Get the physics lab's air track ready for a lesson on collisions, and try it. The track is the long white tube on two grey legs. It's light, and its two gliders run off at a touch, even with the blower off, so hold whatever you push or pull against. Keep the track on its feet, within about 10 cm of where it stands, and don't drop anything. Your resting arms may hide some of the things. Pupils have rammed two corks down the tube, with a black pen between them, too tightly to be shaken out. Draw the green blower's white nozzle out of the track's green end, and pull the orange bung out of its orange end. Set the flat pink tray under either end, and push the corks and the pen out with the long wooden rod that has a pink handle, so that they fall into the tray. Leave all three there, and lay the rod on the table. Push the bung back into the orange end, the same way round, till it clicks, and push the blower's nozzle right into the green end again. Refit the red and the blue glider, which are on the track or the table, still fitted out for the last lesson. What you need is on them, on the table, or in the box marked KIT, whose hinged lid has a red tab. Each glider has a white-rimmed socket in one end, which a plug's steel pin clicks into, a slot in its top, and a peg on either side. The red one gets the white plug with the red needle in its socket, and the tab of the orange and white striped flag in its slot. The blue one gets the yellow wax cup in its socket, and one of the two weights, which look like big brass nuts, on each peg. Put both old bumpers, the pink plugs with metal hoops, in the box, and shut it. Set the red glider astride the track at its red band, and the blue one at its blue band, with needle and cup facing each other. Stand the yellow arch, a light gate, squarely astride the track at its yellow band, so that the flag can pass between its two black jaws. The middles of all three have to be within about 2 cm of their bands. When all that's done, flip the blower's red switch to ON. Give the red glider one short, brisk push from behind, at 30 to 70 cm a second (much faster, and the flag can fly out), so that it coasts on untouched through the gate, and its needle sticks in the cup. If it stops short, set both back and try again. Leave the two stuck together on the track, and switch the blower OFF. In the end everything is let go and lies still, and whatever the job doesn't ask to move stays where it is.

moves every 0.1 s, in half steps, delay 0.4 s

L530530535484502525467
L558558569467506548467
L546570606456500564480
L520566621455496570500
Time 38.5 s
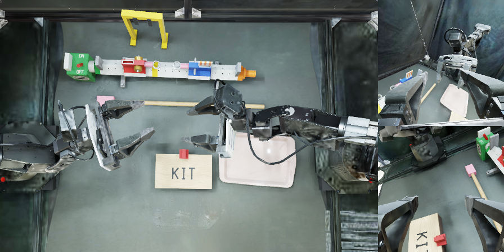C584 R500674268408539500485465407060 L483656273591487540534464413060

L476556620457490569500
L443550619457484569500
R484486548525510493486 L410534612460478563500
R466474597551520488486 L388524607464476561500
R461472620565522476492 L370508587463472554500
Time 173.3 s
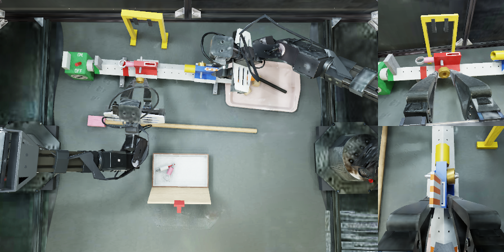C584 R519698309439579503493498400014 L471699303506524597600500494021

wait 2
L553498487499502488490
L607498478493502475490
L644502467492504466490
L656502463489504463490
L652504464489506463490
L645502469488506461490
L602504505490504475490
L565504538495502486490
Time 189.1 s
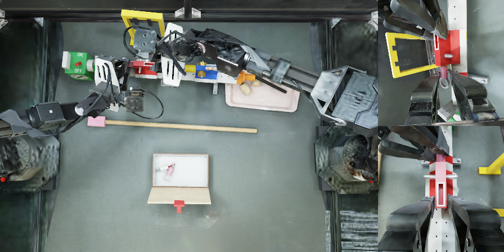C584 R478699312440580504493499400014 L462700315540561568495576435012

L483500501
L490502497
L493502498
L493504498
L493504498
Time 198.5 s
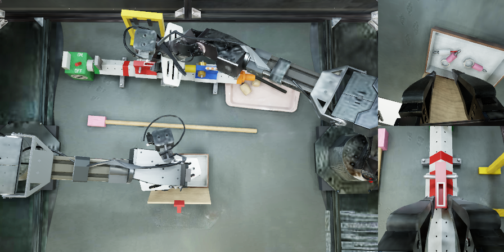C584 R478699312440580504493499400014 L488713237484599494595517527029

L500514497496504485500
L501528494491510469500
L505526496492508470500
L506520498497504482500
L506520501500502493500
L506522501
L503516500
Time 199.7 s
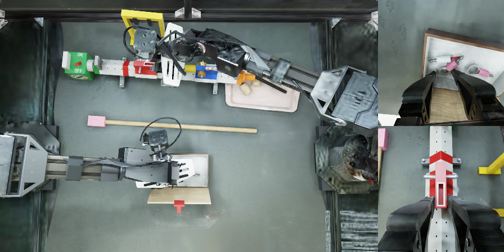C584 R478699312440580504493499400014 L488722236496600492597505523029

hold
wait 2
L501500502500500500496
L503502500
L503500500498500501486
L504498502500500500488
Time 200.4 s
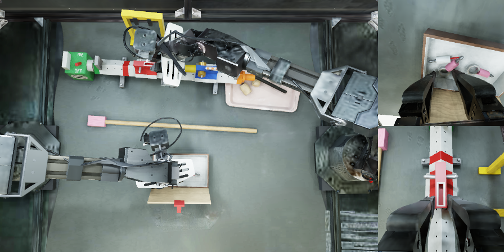C584 R478699312440580504493499400014 L488722236497600492597505522029

L504498502499500498491
L504498502499498498492
L506496501499498498492
L507488502
L510478503
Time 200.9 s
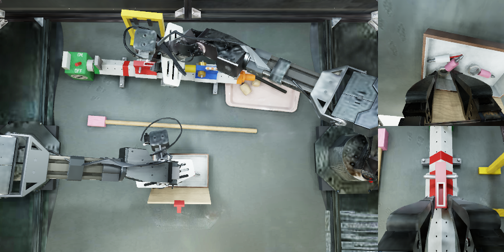C584 R478699312440580504493499400014 L488723236496600492597506522022

L520478503502514499490
L528482501500530497490
L537490499499544498490
L540496497500552500490
L532502498502538499490
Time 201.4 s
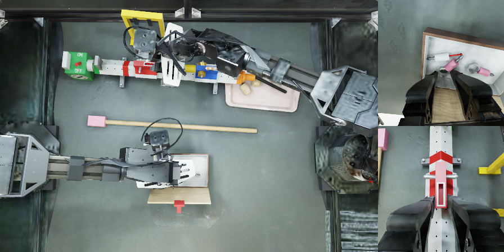C584 R478699312440580504493499400014 L488722236496600491597506521022

L522506499500522497490
L512504499500508497490
L509498498
L508498497
L506500498
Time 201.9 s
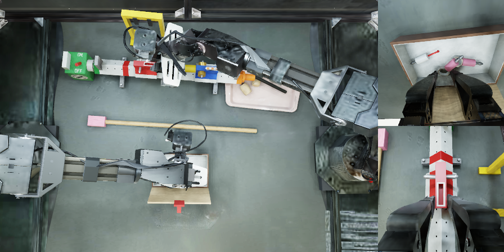C584 R478699312440580504493499400014 L494721236493600493599506491022

L505498496
L505500496
L506500498
L503500498
hold
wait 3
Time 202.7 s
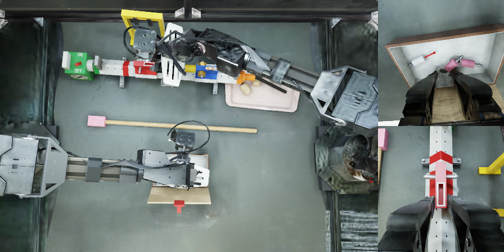C584 R478699312440580504493499400014 L495721236494600493599505488022

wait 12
L497500502500472500490
L494500499500444500490
L491498502500428500490
L486498505498424501490
L489498506498450501490
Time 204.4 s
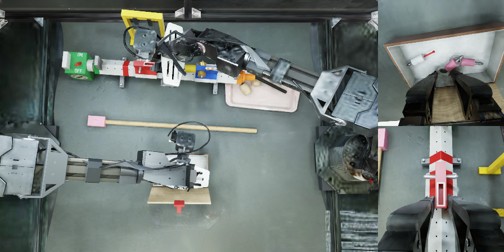C584 R478699312440580504493499400014 L496721235494600493599505490022

L492496509500478500490
L495496509500492500490
L495496506
L495496506500496500514
L496494508500496500507
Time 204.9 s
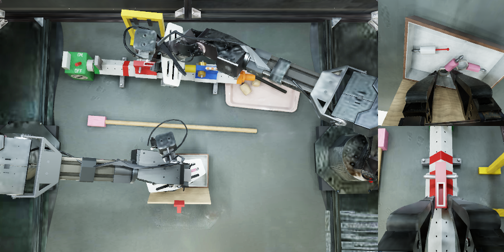C584 R478699312440580504493499400014 L495722235497600491594506533022

L498496507
L498498504
hold
hold
hold
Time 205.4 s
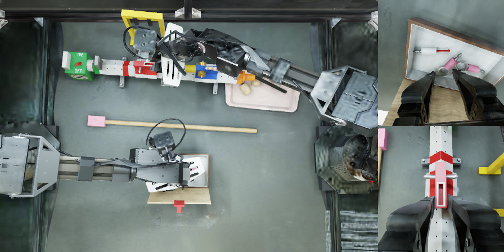C584 R478699312440580504493499400014 L495721235498600491593505535030

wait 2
L502480499
L499464498
L502450499
L507444500
L509460498
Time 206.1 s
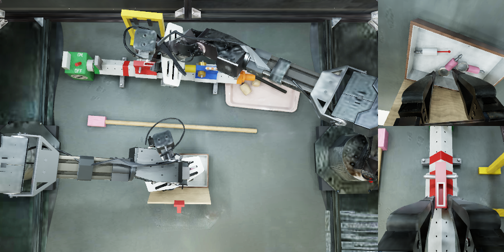C584 R478699312440580504493499400014 L494721236497600491593506536029

L507482500
L508490501
L509492498
L503492508500536497500
L498492514499574498500
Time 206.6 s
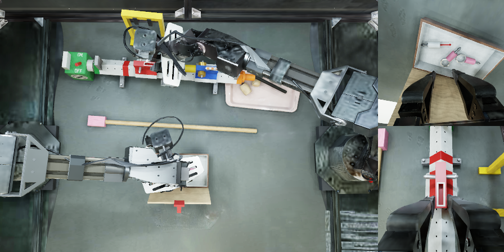C584 R478699312440580504493499400014 L493713235497600491593507536029

L492496519497594500500
L487502523496598501500
L486506521494598502500
L486508521495598504500
L487510520492598503500
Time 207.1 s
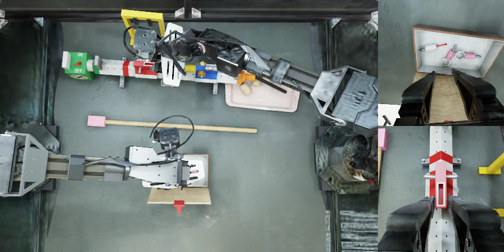C584 R478699312440580504493499400014 L493712236495599491600506507029

L487510520491598505500
L487510520489598506500
L487510523488598504500
L493508513492562503500
L499508506497524502500
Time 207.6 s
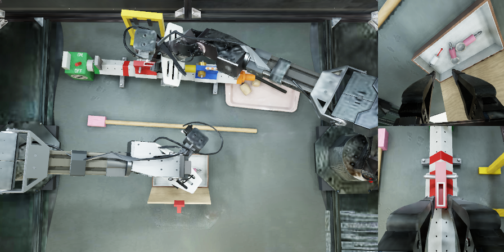C584 R478699312440580504493499400014 L489711241489599493575503434029

L501510502
L504510502
L504510502
L504508502
L503506500
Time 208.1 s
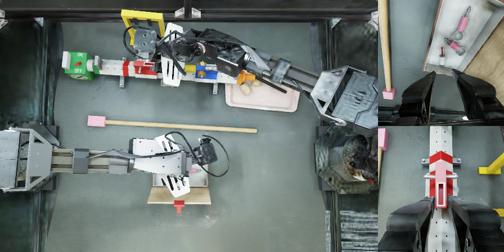C584 R478699312440580504493499400014 L486711244484598494534500406029

L503504500
hold
hold
hold
hold
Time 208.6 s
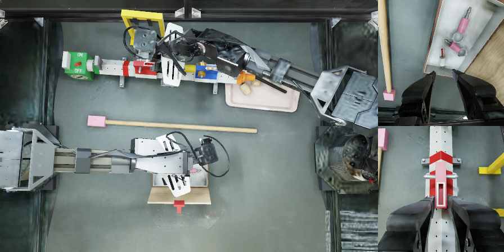C584 R478699312440580504493499400014 L487712244483598494533500406029

L501514502500500497491
L497528502500498500491
L494540502500498500495
L490546500
L489544499
L489540499
L492526499
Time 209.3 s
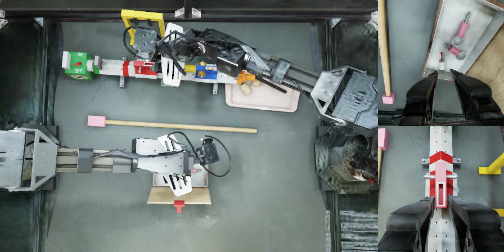C584 R478699312440580504493499400014 L488714244485599494533499406021

L490516500
L490508500
L490508500
L492506499
L489508499
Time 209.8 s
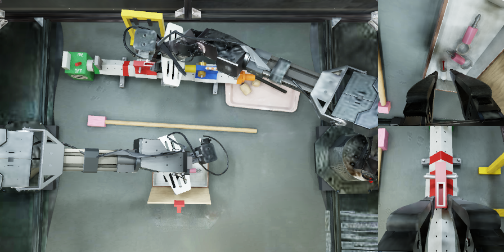C584 R478699312440580504493499400014 L488721244485599494534499406021

L494504499
L496504498
hold
hold
L500500500500500500478
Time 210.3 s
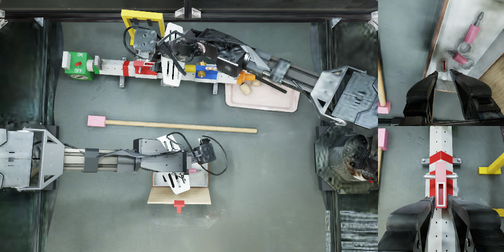C584 R478699312440580504493499400014 L487722244484599494534499406021

L500500500500500500478
L500500500500500500488
L501500502500498500488
L500500500500500500488
hold
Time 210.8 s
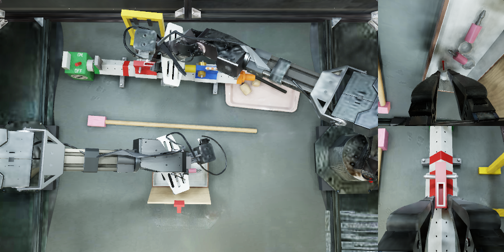C584 R478699312440580504493499400014 L486722244484599494534500406012

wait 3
L504484499
L510468500
L511444501
L515424503
L505410504499496496490
L497404502501492494490
L457424503504458495490
L421444503504424495490
L403462519504404495490
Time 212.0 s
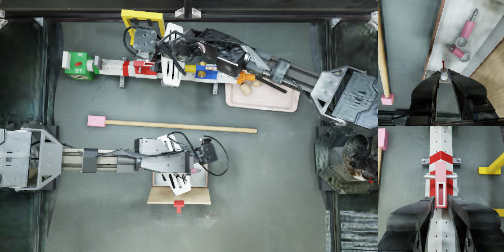C584 R478699312440580504493499400014 L486715244481598494533500406012

L405472538503398498490
L417478559502396499490
L426480572501396502490
L438480583500396503490
L444482588500396503490
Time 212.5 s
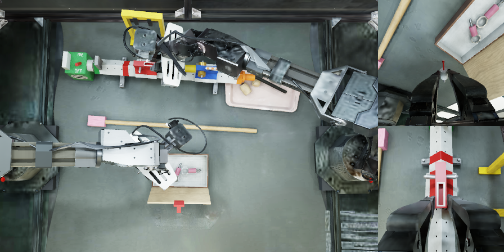C584 R478699312440580504493499400014 L473703246486598489573502431012

L447484591498396504490
L449484595498396504490
L453484599496396505490
L456484604495396506490
L469486617492396506490
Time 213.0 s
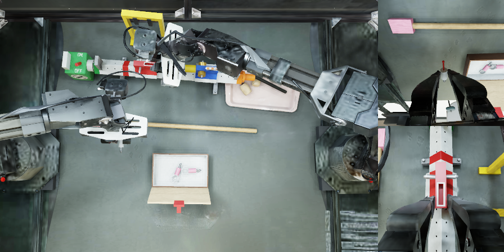C584 R478699312440580504493499400014 L458699263497598482600504507012

L479486627492398506490
L503486639492404506490
L520486641491414505490
L529496616492434503490
L531508592494452502490
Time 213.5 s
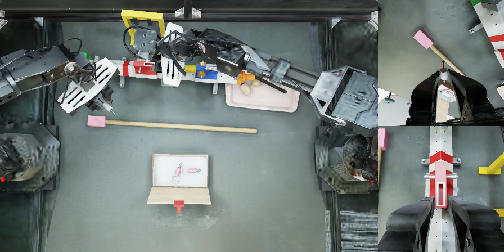C584 R478699312440580504493499400014 L449695287509598481562510578012

L533528553497476500490
L534546524499490498490
L523534510
L514514502
L508506497
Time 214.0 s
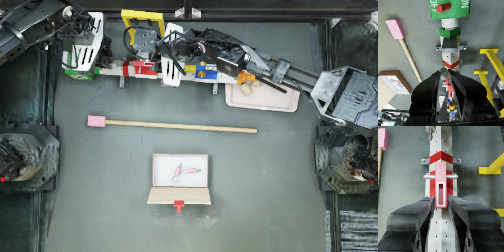C584 R478699312440580504493499400014 L452695312516597482512516598012

L506504495
L506502495
L506502495
L505502496
L505500496
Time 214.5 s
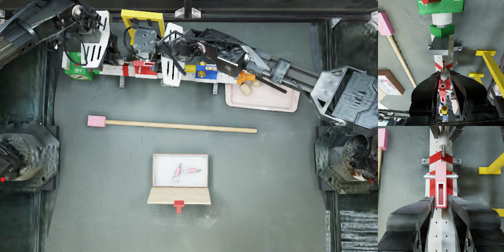C584 R478699312440580504493499400014 L455700315517597483508516598012

L504498499
hold
hold
hold
hold
hold
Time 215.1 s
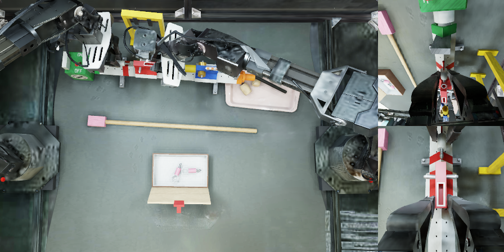C584 R478699312440580504493499400014 L456700314517597482508516598012

hold
hold
L509498498500498497490
L516500495
L519500495
L518500497
L510500500
L504500499
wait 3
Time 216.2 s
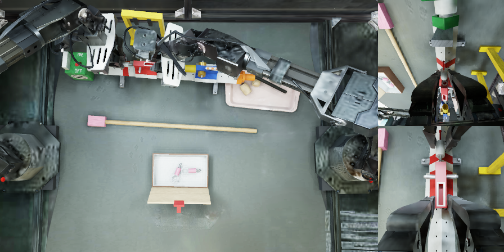C584 R478699312440580504493499400014 L459700314518597483508516598012

L503502500
L507502500
L510502500500498500490
L513502497
L516502498
L519502498
L519504498
L518504497
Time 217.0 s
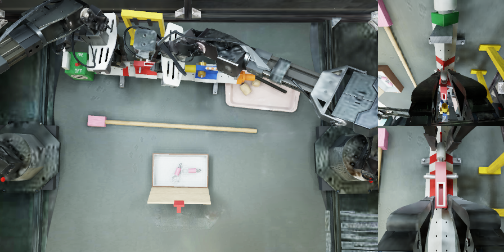C584 R478699312440580503493499400014 L460700314518597483507516598012

L512502499
L516502498
L520504497
L518502497
L500500500500500500490
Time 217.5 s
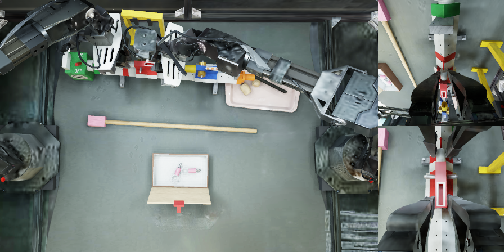C584 R478699312440580503493499400014 L462700314518597483507516598012

R496500498 L500500500
R496502495
R495500496
R496504495
R496502495
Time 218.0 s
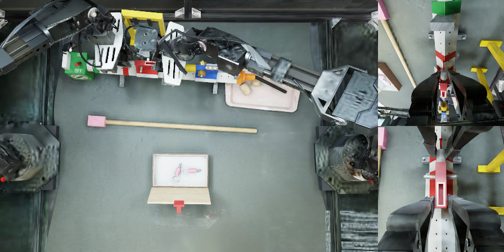C584 R478699313440580503492498400014 L463700314517597483506517598012

R496500495
R496500495
R496500495500500500519
R496500495500500500519
R496498495500500500514
R497496500
hold
R501494504
hold
R512460496
R526424495
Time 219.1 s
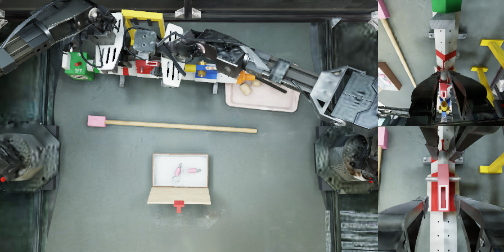C584 R478700312440580503492499400031 L464700314518597482506517598012

R529418455493496498511
R528434418487492493510
R529468377481488485506 L497500500
R527484345479486479500 L496500501
R531488340479486476500 L496498501500500500518
R538492342482486473500 L496500501500500500518
R547492351484488472500 L496500498500500500514
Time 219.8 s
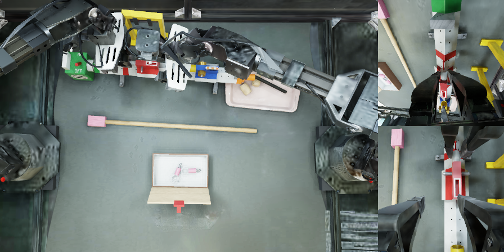C584 R483690304444583497494492400041 L464700314517597483506517598012

R551492353486488473500 L496500501
R556494353490490470500 L497500500
R561494352491490469500 L496500498
R567496358494490466500 L498472504503500500506
R570494361497488467500 L499444508506500501506
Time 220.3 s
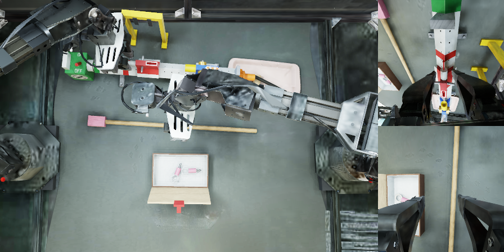C584 R490690269463591479499478403042 L464700314517597483506517598028

R576496363500490464500 L545434503517500499500
R579496366503490465500 L592438495527500499500
R551492415504492479500 L601470483526504498500
R522490463502494493500 L588500480519506495500
R502490499 L546512495510502497500
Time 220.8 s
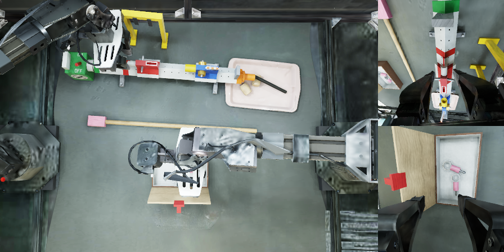C584 R503690237489596473498472404042 L463696315517597485506515599033

R496490508 L521506501
R495490509 L509500505
R496490508 L508502501
R495490506 L507502502
R498492504 L507500500
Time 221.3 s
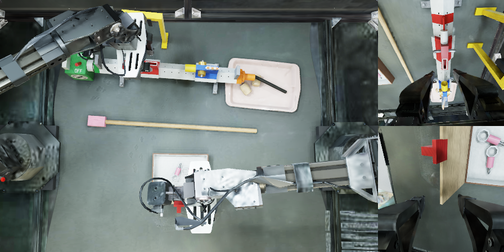C584 R512690222503597474499474403042 L478691312518598498507501600034

R498494501 L504498499
R500496500
hold
hold
hold
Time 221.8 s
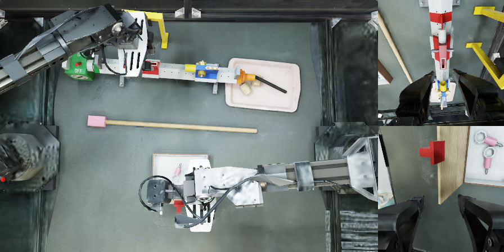C584 R512689223502597474498474403042 L479691313519598498506500600034

R500516493 L500520500501502502500
R500534490 L501538502501502504500
R502552486 L497552500
R508564481 L495556496
R509552483498498494500 L492538496
R512540486500496493500 L494520495
R513532510500498493500 L494510495
